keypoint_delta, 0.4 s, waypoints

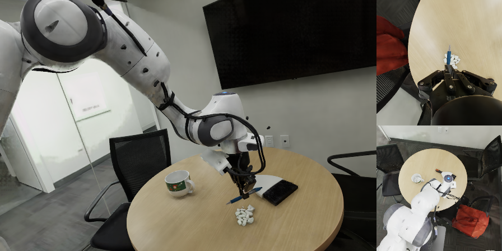R 90 436 640, 1 100 3, -35 -3 94, 10. Camera 560, -6 25 97, 97 23 0

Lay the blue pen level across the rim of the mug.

R382483623500499504495501478
